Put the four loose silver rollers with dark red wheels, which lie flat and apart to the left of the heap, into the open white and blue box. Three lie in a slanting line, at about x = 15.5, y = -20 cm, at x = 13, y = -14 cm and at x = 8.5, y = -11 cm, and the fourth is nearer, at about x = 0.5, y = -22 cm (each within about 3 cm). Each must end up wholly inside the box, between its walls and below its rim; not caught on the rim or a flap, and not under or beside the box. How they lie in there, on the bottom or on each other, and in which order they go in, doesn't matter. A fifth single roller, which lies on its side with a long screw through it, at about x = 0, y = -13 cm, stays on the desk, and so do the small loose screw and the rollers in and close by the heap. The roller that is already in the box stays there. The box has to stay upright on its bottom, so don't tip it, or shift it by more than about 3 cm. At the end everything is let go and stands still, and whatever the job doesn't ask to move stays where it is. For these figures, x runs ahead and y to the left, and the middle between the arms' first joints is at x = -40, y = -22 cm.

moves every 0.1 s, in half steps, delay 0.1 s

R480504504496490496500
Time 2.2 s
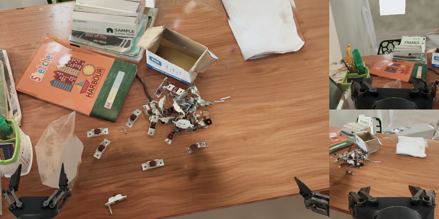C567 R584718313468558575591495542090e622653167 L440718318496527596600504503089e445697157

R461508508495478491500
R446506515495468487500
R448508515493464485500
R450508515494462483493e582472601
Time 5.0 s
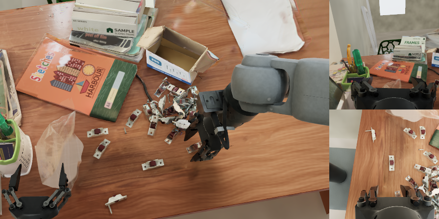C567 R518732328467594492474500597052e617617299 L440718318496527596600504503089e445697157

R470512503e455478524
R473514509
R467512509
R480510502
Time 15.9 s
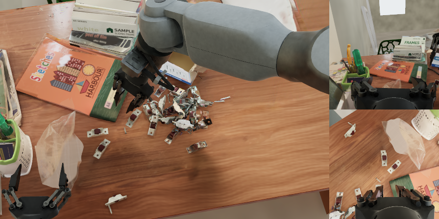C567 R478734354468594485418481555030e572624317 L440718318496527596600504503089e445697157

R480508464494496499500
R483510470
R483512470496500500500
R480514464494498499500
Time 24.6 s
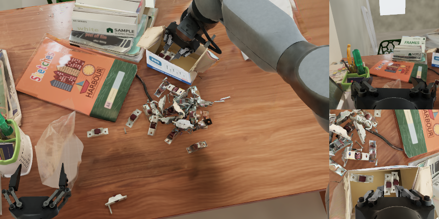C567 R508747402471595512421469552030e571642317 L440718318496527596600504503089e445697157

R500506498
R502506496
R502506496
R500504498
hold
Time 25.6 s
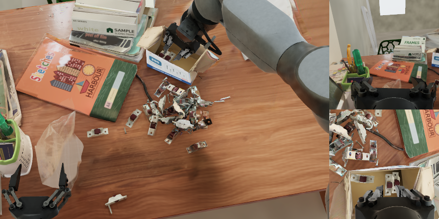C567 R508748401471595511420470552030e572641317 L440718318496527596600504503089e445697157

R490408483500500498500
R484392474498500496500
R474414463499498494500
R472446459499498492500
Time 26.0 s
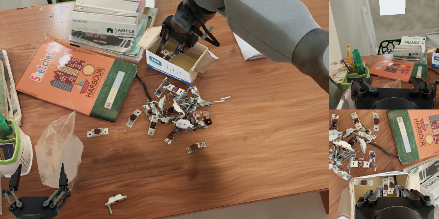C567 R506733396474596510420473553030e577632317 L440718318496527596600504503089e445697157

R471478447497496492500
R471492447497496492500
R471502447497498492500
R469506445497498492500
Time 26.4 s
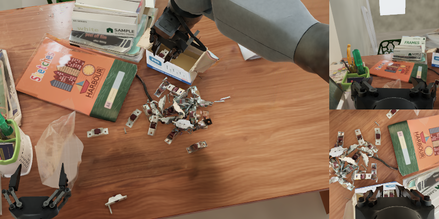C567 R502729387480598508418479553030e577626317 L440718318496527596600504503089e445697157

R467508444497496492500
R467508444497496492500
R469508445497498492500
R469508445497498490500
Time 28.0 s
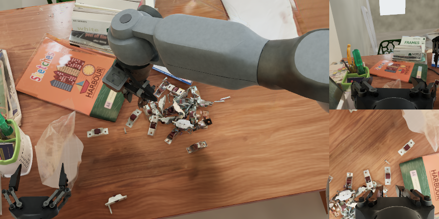C567 R487738359496600504415494552030e566627317 L440718318496527596600504503089e445697157

R493510489
R493510489
R495508491
R497504494
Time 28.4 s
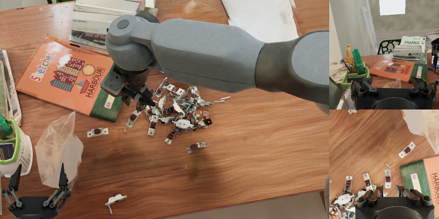C567 R486739358496600504415494552030e566628318 L440718318496527596600504503089e445697157

R498500496
hold
Re500510500
Re500510500
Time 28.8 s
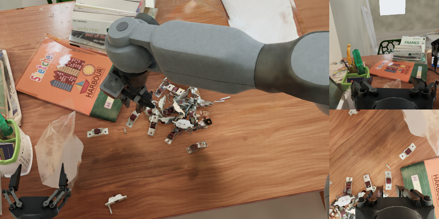C567 R486740357496600504415495552030e566628318 L440718318496527596600504503089e445697157

hold
hold
hold
R502518500
R500538500498500500500
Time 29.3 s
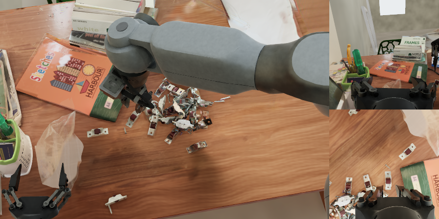C567 R485740357496600503415494552030e566630318 L440718318496527596600504503089e445697157

R500550500
R498552502
R496546500
R496540500
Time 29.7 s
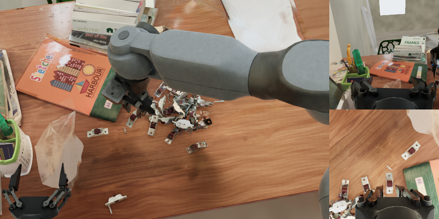C567 R486749357496600503415495552030e564634318 L440718318496527596600504503089e445697157

R496522500500500498470
R498508502500500498470e498518498
R498500502500500500480e502512498
R496502500500500502486
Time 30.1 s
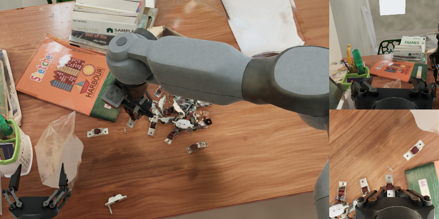C567 R485752357497600503414496552016e563637317 L440718318496527596600504503089e445697157

R500500502500500500486
R500500502500500500486
R502478504
R503456506
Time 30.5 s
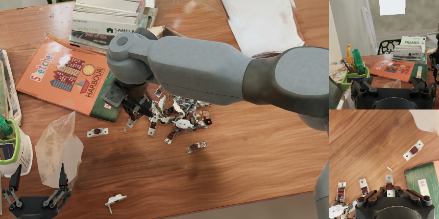C567 R485752357497600502415496552016e563637317 L440718318496527596600504503089e445697157

R520434536504500502490
R538428564
R556428584506502501490
R559432592508504501490
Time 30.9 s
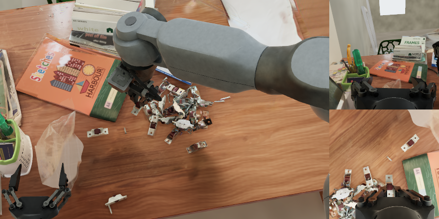C567 R490741364496600503414495551016e567632318 L440718318496527596600504503089e445697157

R559434592508504501490
R561434593508504501490
R559434590508504501490
R559434588508504501490
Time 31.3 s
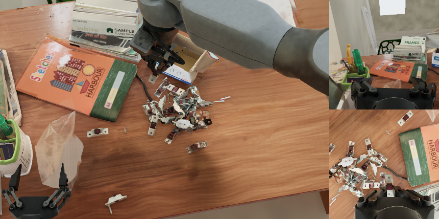C567 R501729380495600507415492551016e572627317 L440718318496527596600504503089e445697157

R549446573508502501490
R538456558506502501490
R521476530
R509488515e492488499
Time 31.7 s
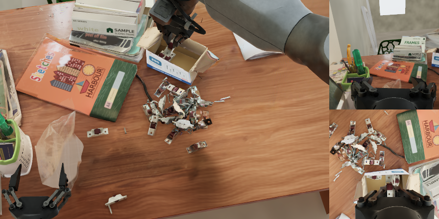C567 R511720394495599511415490552016e573624317 L440718318496527596600504503089e445697157

R500496502e492490499
R502496504
R498496504
R496496502
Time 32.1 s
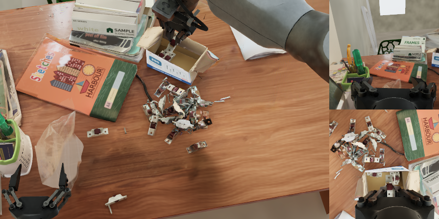C567 R511720394495599511415490552016e573623317 L440718318496527596600504503089e445697157

hold
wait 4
R505518509
R510536519
R516554520
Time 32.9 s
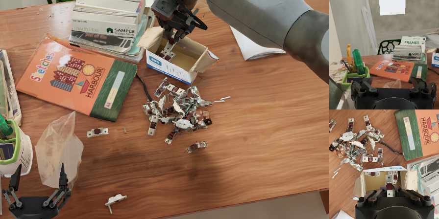C567 R510720395495599512415489552016e572623317 L440718318496527596600504503089e445697157

R515558516
R511560509
R510560505
R506562501
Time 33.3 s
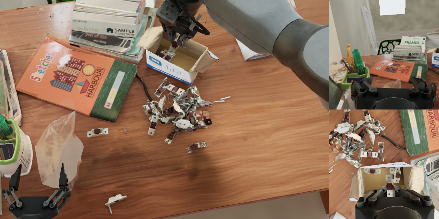C567 R512730399495599512415489552016e569629317 L440718318496527596600504503089e445697157

R504560498
R504540496
R504536496
R504534500
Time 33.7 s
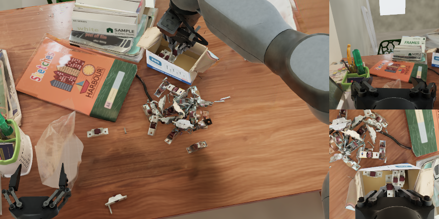C567 R513739399495599512415489552016e566635317 L440718318496527596600504503089e445697157

R504538496
R502528496
R502522498
R504520498
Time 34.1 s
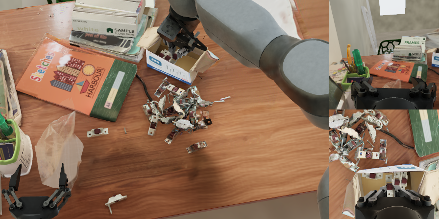C567 R513744399495599512415489552016e565638317 L440718318496527596600504503089e445697157

R504520498
R504520498
R504518498
R504520498
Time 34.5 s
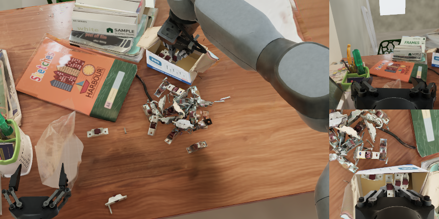C567 R513748399495599512415489552016e564640317 L440718318496527596600504503089e445697157

R504514498
R502510498500500498516
R502508498500500498516
R502506498500500500514e502516498
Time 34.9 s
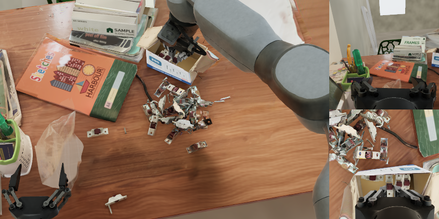C567 R513749399495599512415490552027e563641317 L440718318496527596600504503089e445697157

R504506498e504514498
R502506496
R504506496
R504502498
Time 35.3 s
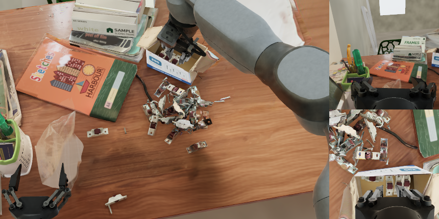C567 R513750399495599512415490552031e564642317 L440718318496527596600504503089e445697157

hold
hold
hold
hold
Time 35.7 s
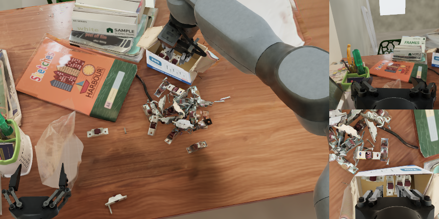C567 R513750398495599512415490552031e564642317 L440718318496527596600504503089e445697157

R498472498
R495444493
R485408492498506504500
R479390486495510508500
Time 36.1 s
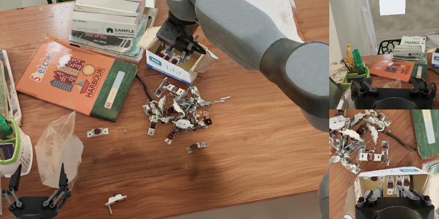C567 R512742396496599510416491554031e567637317 L440718318496527596600504503089e445697157

R470410477493516511500
R463438468491520513500
R462472458489520513500
R460486456489520513500
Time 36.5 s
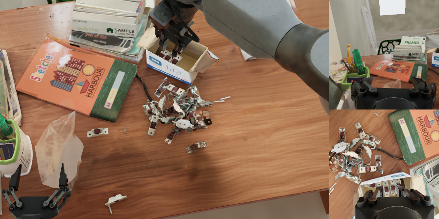C567 R507729391490599505424489564031e571631317 L440718318496527596600504503089e445697157

R462500456489518513500
R462506454489518513500
R464512454489518511500e514500499
R462512454489518511500e514500499
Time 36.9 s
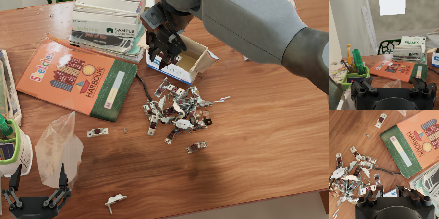C567 R499729382481598499435488575031e575632317 L440718318496527596600504503089e445697157

R466512456491518511500
R464510456489520513500
R465512452489520511500
R462512454489518511500
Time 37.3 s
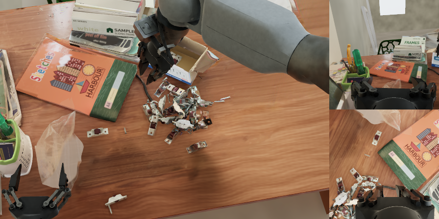C567 R491732372472596495450490586031e579634316 L440718318496527596600504503089e445697157

R461512452489516513500
R462512454489518513500
R465512452489520513500
R463512452489520513500
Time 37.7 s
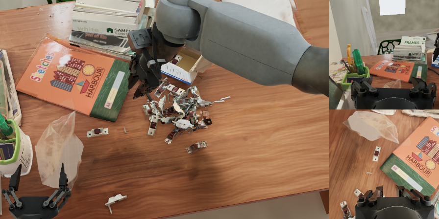C567 R484734364464593493461492592031e582638316 L440718318496527596600504503089e445697157

R462514454489518513500
R462514454487518511500
R479510470491510507500e506506499
R478510476495508506500e504500498
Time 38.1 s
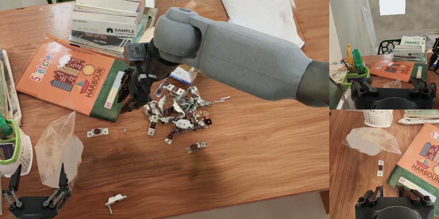C567 R477736356456589490474497596031e585644314 L440718318496527596600504503089e445697157

R482510482496510504500
R477510474495510506500
R486508482498506504500
R487508485
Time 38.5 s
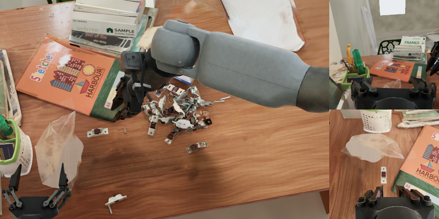C567 R473739352453588491480499598031e585645314 L440718318496527596600504503089e445697157

R487508493e489488505
R485508488498500502500e487484507
R489506493
R490504497
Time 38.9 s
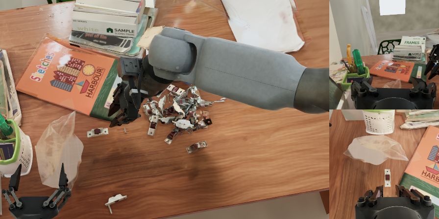C567 R471740349452587490480501598031e584645314 L440718318496527596600504503089e445697157

R488506497
R489508493
R489506493500502500500e489484505
R492502495e491482505
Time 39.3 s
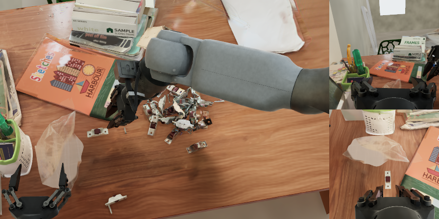C567 R469742348451587490482501598031e583644315 L440718318496527596600504503089e445697157

hold
R498496502
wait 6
R488516499
R478532496
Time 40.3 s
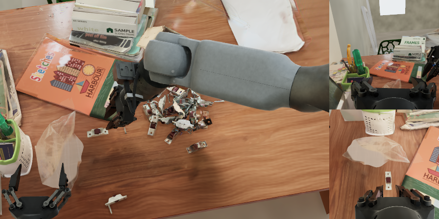C567 R469742348452587491481500598031e582643315 L440718318496527596600504503089e445697157

R475546491
R477548492
R480544494e468512503
R482540494e470508503
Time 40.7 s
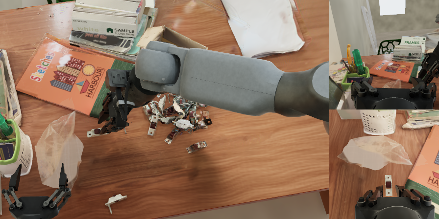C567 R464749347451587491481500598031e577647315 L440718318496527596600504503089e445697157

R492524497500498500470
R498508500500500500470
R504506500498500500480
R504504500498500500486
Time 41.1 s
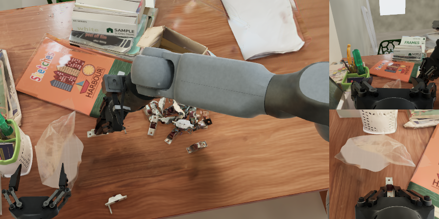C567 R462752347451587490480500598015e573647316 L440718318496527596600504503089e445697157

R504506502500500498486
R504506500500500498486
R509482507
R515460514
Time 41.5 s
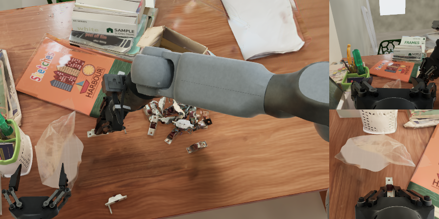C567 R462752347452587490480501598015e574646316 L440718318496527596600504503089e445697157

R534440544508490497490
R549432569517480496490
R564434587523476492490
R565434589525474492490
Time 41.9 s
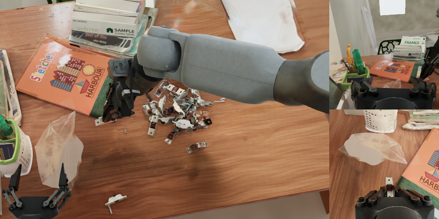C567 R469743354455589491470495595015e576639317 L440718318496527596600504503089e445697157

R566434585525470492490
R566434587525470490490
R566436587523472490490
R564434585523472490490
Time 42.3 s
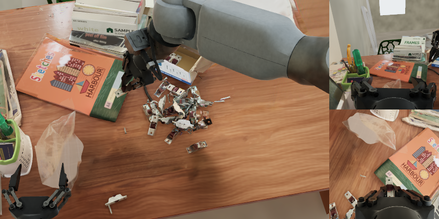C567 R482731370462592496449482584015e577628317 L440718318496527596600504503089e445697157

R564434585525472490490
R562434583525472490490
R564434583525472492490
R564436583523472492490
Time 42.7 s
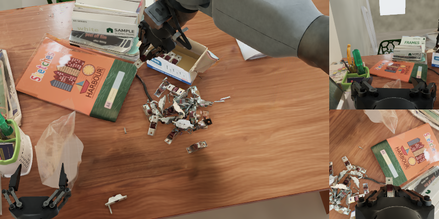C567 R493720385468595504430473567015e578621316 L440718318496527596600504503089e445697157

R557446570519480494490
R546454559515486495490
R523472530506492497490
R511486515
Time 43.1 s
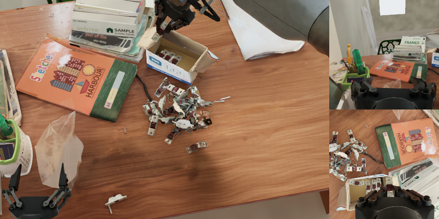C567 R503711397470595510421470553015e578617316 L440718318496527596600504503089e445697157

R498494500
R498496500
R500496500
hold
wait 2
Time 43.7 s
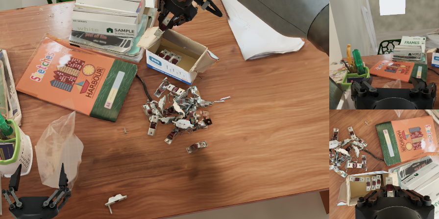C567 R504710398471595511420470552015e578617316 L440718318496527596600504503089e445697157

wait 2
R504518504
R507538509
R511556511
R511560511
